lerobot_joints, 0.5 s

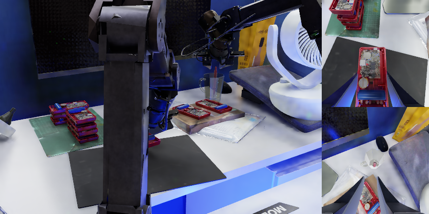R joints 9 119 101 -33 27 30, 545 -304 158, 61 -39 -70, -52 -85 2, 30. L joints -40 102 63 -22 -25 -37, 359 92 63, 59 4 -81, 5 -100 -1, 60. Camera -327 438 427, 81 -48 -35, -51 -86 -1
{"right_j1.pos": 8.8, "right_j2.pos": 118.6, "right_j3.pos": 101.3, "right_j4.pos": -33.4, "right_j5.pos": 27.3, "right_j6.pos": 29.6, "right_grip.pos": 35, "left_j1.pos": -40.3, "left_j2.pos": 101.6, "left_j3.pos": 63.0, "left_j4.pos": -22.4, "left_j5.pos": -24.7, "left_j6.pos": -36.8, "left_grip.pos": 68}

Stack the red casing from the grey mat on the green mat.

{"right_j1.pos": 13.4, "right_j2.pos": 109.2, "right_j3.pos": 86.4, "right_j4.pos": -31.7, "right_j5.pos": 10.7, "right_j6.pos": 12.4, "right_grip.pos": 53, "left_j1.pos": -27.6, "left_j2.pos": 115.7, "left_j3.pos": 93.9, "left_j4.pos": -34.5, "left_j5.pos": -15.9, "left_j6.pos": -22.1, "left_grip.pos": 53}
